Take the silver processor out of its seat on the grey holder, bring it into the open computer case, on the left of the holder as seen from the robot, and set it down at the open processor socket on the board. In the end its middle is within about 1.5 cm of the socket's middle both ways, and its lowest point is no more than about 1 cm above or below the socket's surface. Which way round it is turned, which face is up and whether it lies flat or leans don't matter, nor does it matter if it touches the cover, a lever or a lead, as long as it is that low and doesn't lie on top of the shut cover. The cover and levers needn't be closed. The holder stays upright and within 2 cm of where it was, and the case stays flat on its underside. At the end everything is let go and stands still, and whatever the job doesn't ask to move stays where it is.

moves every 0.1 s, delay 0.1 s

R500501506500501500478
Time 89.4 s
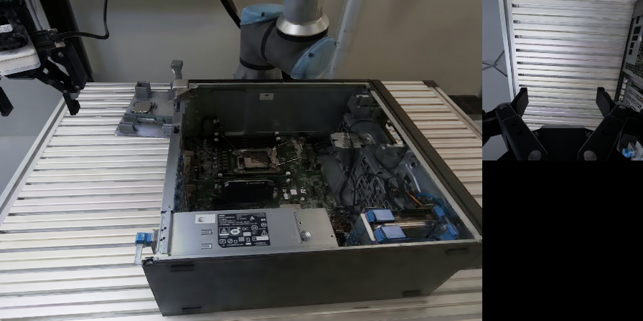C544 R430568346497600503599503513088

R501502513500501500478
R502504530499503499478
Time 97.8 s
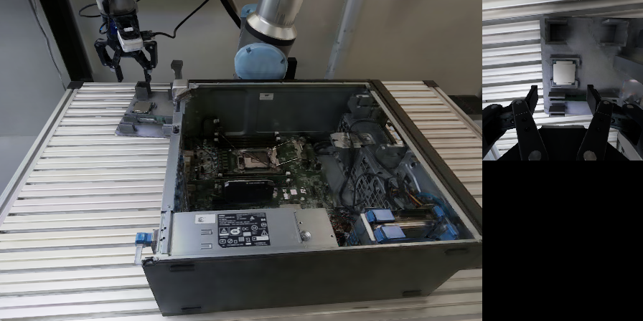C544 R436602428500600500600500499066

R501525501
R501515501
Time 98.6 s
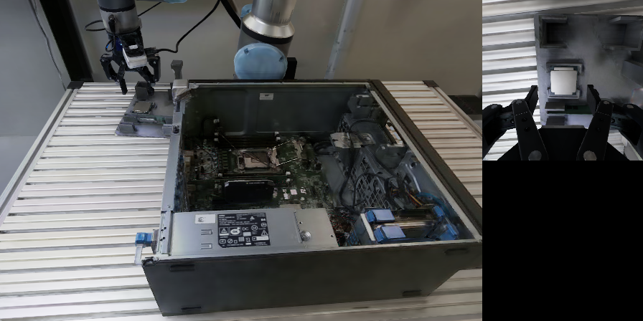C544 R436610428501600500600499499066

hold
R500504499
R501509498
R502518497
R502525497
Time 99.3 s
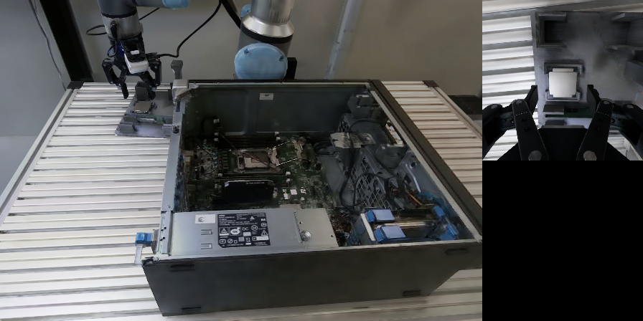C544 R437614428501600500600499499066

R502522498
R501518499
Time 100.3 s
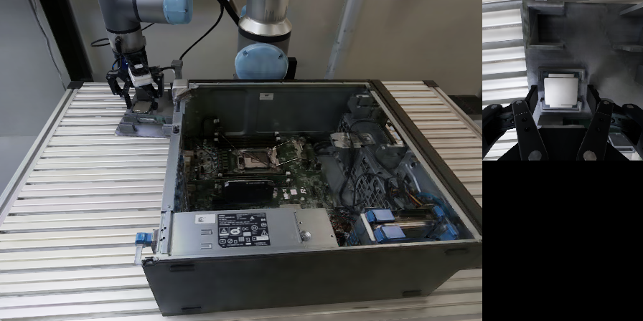C544 R437621427501600500600499499066

R500500500500500500460
R499500500500500500460
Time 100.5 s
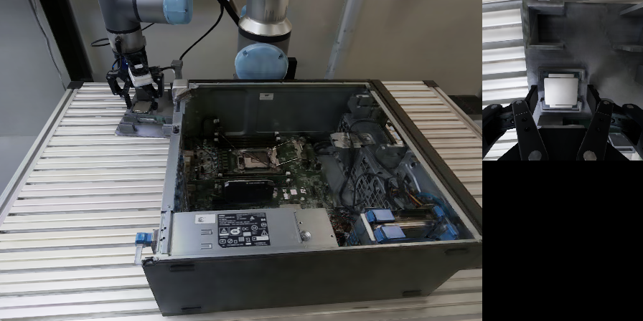C544 R437621427501600500600499499066

hold
R499500500500500500460
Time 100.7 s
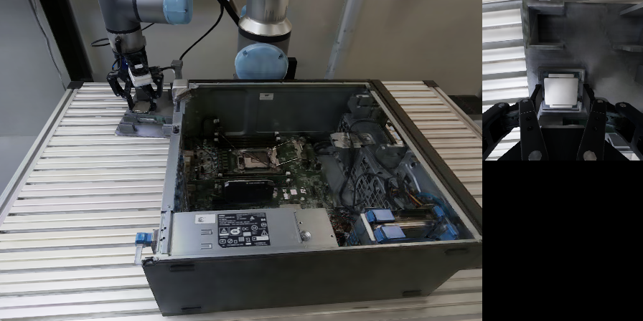C544 R437621427501600500600499499050

R500497500500500500460
R500497500500500500460
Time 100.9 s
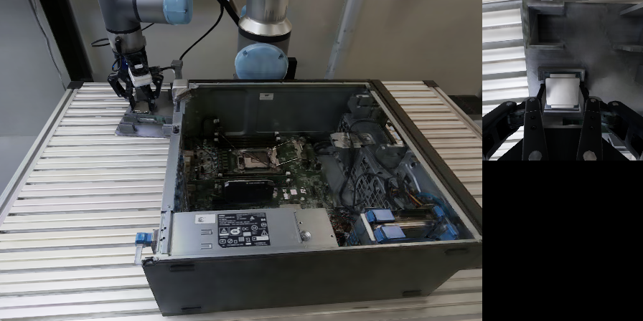C544 R437621427501600500600499499045

R500497500500500500460
R499497500
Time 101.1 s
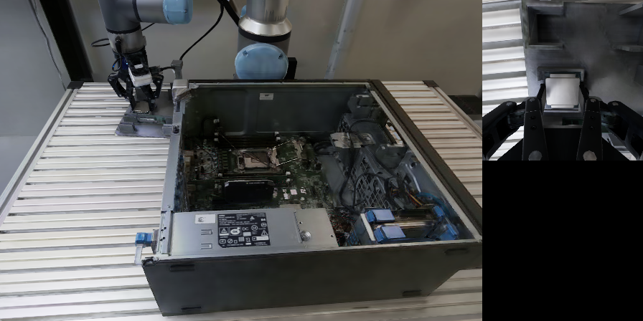C544 R438621427501600500600499499045

R499498500
hold
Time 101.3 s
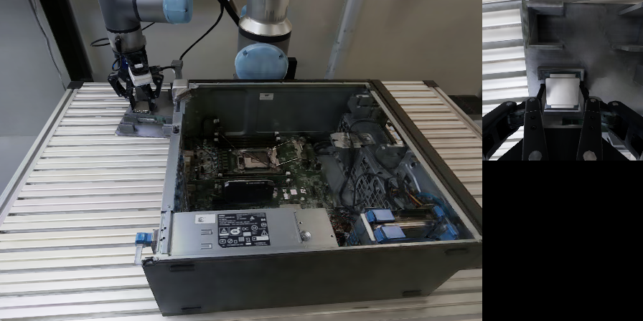C544 R438621427501600500600499499044

R499494500
R500490500
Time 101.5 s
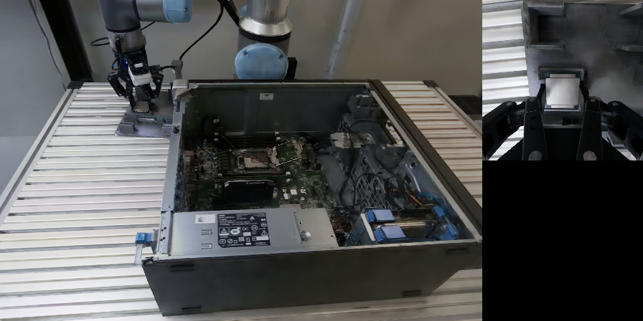C544 R437620427501600500600499499044

R500477500
R500466500
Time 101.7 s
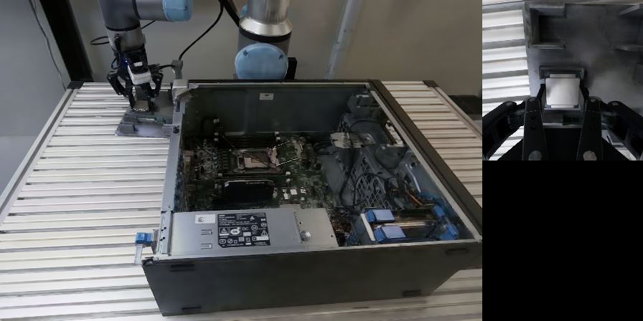C544 R437619427501600500600499499044

R500449500
R500435500
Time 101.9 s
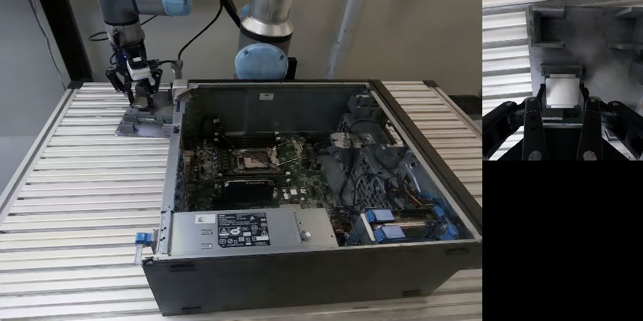C544 R437616427501600500600499499044

R501419500
R502407499
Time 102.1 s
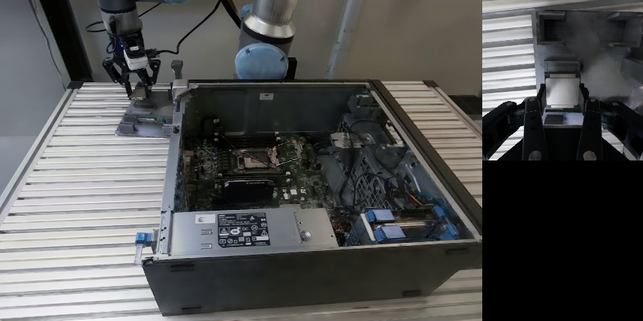C544 R437608427501600500600499499044

R510401493
R519399488
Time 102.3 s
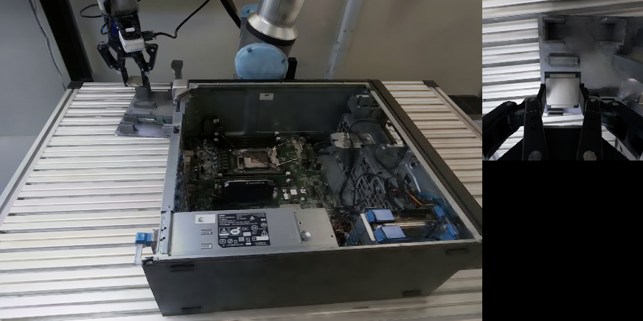C544 R437598427501600500600499499044

R537410475500499500490
R552422464500498500490
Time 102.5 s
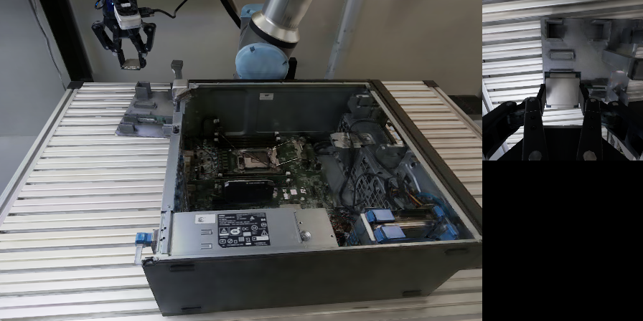C544 R439586426501600500600499499044

R568444454500496500490
R578463447500496500490
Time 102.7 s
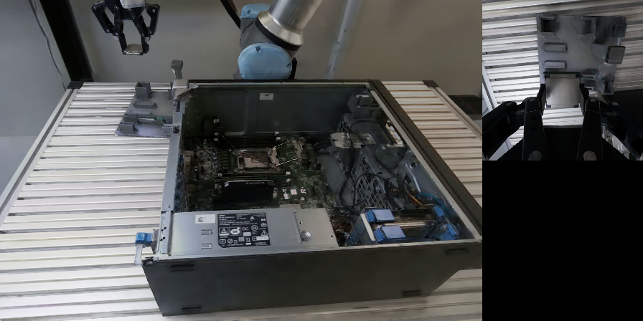C544 R444575422501600500600499499044

R585479442500495500490
R588489440500495500490
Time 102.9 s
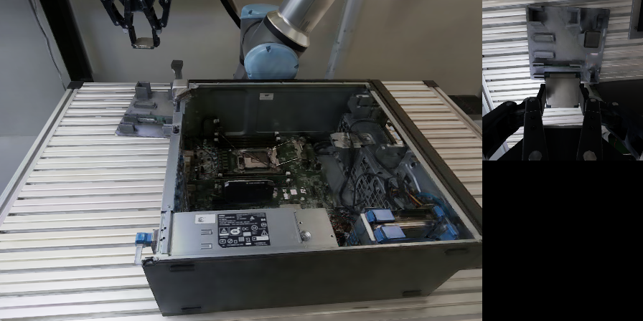C544 R453570416500600500600500501044

R590496439500495500490
R591499439500495500490
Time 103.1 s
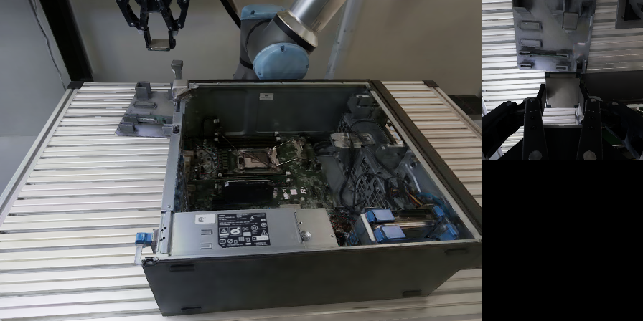C544 R464568408500600500600500503044

R592501439500496500490
R592501439500496500490
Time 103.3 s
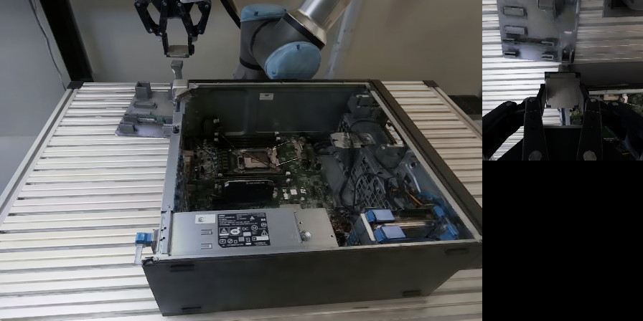C544 R474568401500600500600500505044

R591508440
R590514440
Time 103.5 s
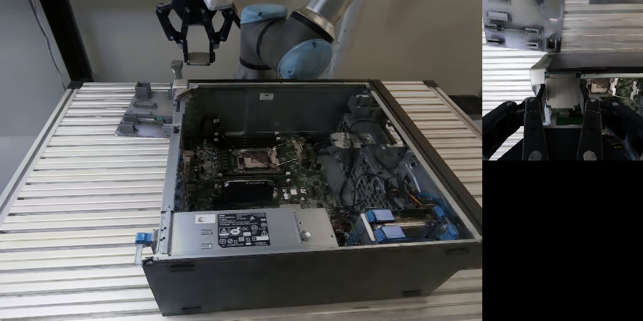C544 R486568393500600500600500507044

R581533446
R573552452
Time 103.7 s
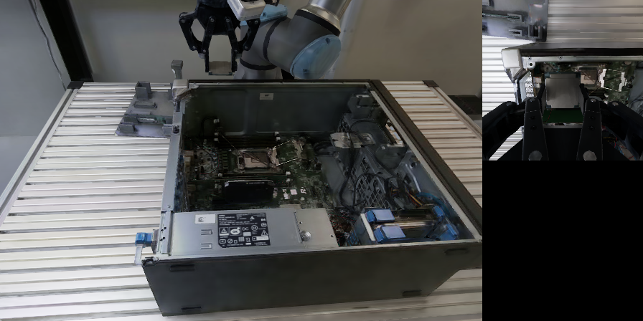C544 R496569386500600500600500508044

R555573466
R540589478
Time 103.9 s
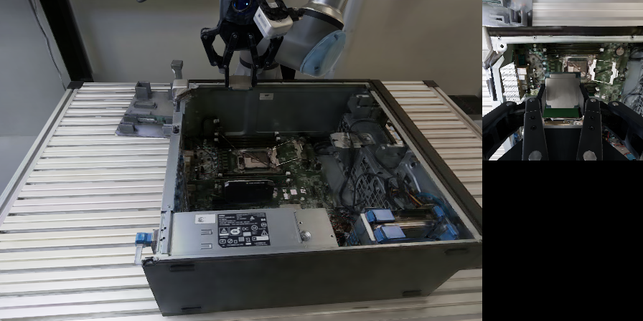C544 R507576379500600500600500508044

R525593489
R515591496
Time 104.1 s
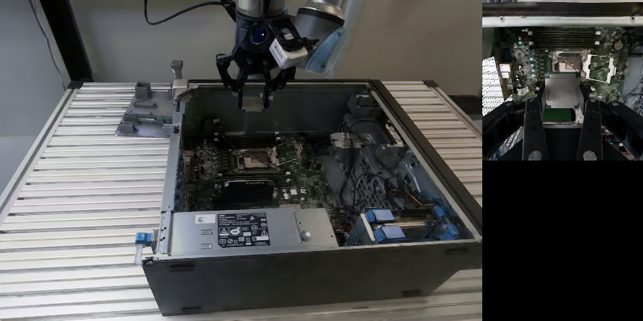C544 R510584377500600500600500508044

R509579500
R505567502
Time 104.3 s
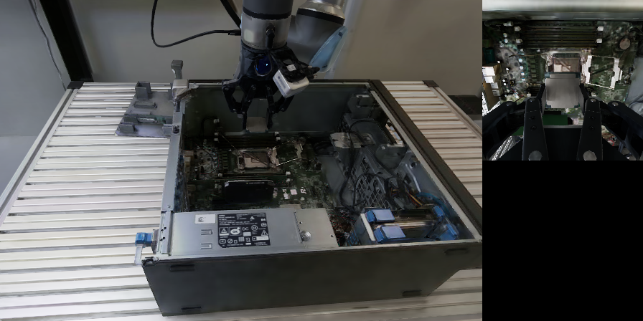C544 R512595376500600500600500508044

R503551503
R502540503
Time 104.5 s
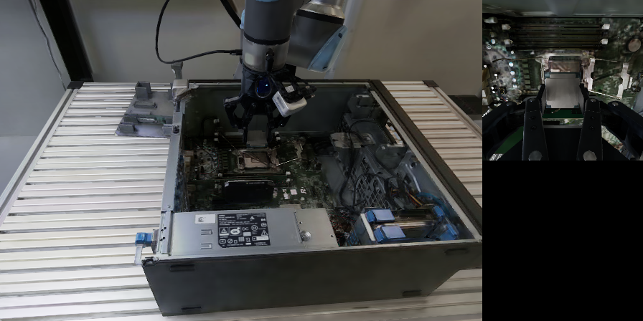C544 R513605376500600500600500508044

R501526502
R501517502
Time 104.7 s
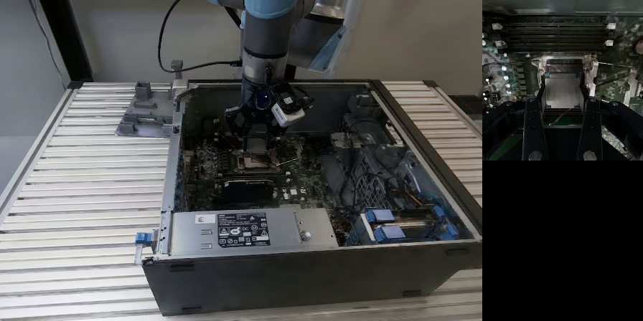C544 R513608376500600500600500508044

R501510501
R501506501
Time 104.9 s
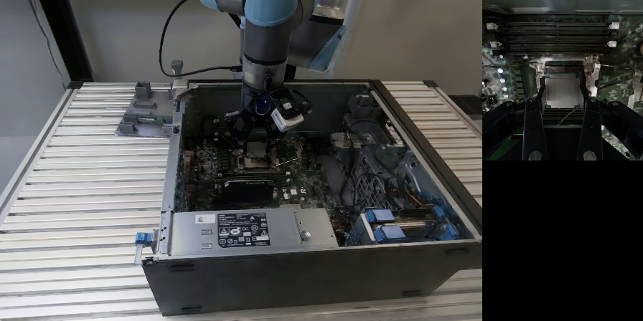C544 R513610376500600500600500508044

R501504501
R500503501
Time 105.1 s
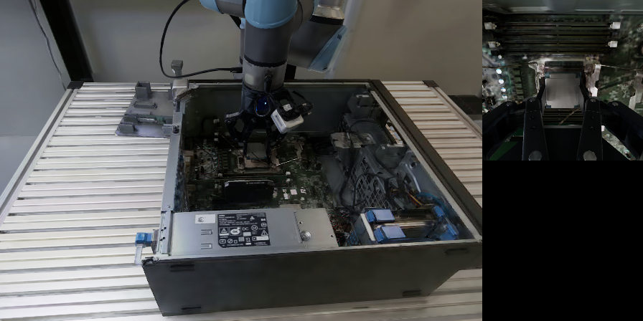C544 R514611376500600500600500508044

R500502501
hold
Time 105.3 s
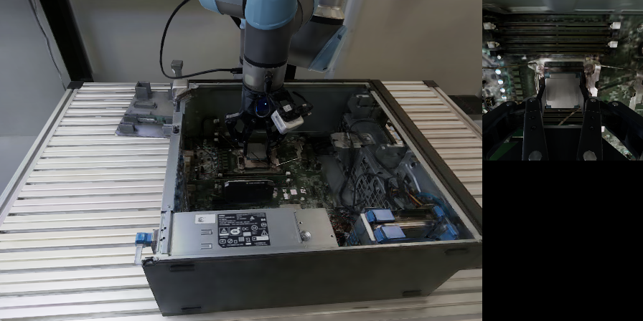C544 R514611376500600500600500508044

hold
hold
